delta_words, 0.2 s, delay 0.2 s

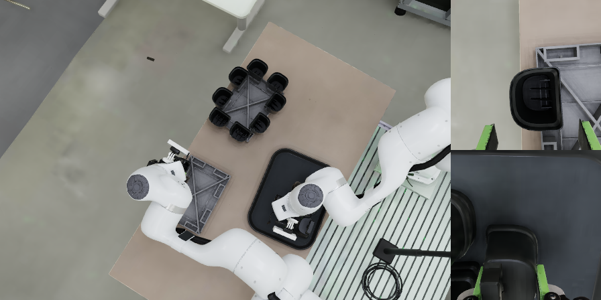R 238 1467 124, 0 100 0, -92 0 40, 45. L -178 1385 249, 16 94 31, 88 0 -47, 77. Camera 1528, 0 97 23, 100 0 0

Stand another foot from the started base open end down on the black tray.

R right 1 down 3 away 1 tipaway 1 open 12 L right 2 down 14 away 5 tipaway 0 close 1
